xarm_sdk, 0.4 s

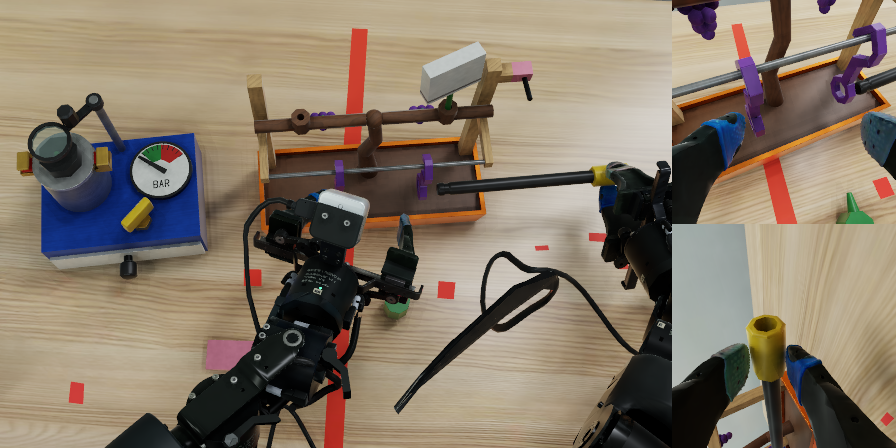R 412 -291 77, 87 22 -45, -45 -6 -89, 22. L 346 -26 116, 86 -28 -42, -28 -96 6, 77. Camera 54 -15 910, 33 2 -94, 6 -100 0
right.set_servo_cartesian([411.8, -291.1, 77.3, -116.6, 2.4, -77.1])
right.set_gripper_position(199)
left.set_servo_cartesian([346.4, -26.3, 115.7, 172.0, -65.1, -9.2])
left.set_gripper_position(690)

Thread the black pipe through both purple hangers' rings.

right.set_servo_cartesian([411.9, -294.9, 79.0, -116.2, 2.7, -78.1])
right.set_gripper_position(0)
left.set_servo_cartesian([356.5, -26.9, 116.0, 169.8, -65.3, -0.3])
left.set_gripper_position(700)
